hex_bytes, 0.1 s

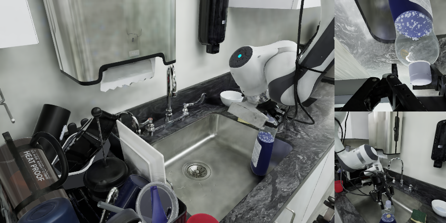R 382 412 713, 55 76 34, -52 0 85, 49. Camera 668, -1 47 88, 100 2 0

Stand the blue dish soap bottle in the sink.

8078018017FA80480131E
